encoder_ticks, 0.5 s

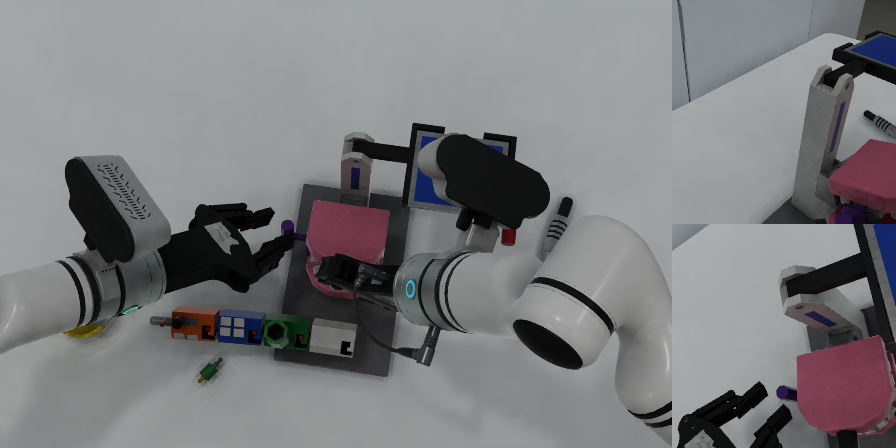R joints 41 113 -111 -100 39 84 72, 343 8 145, 26 41 -87, -24 -85 -47, 32. L joints -41 -76 170 74 -43 20 -32, 403 85 108, 46 -69 -56, -78 -62 13, 22. Camera 91 13 1029, 33 1 -94, 3 -100 0
2509,3333,787,905,2486,3005,2871,32,1579,1180,3978,2892,1556,2281,1683,22

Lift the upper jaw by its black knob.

2534,3319,759,964,2505,2950,2894,32,1601,1175,3940,2890,1636,2265,1626,21
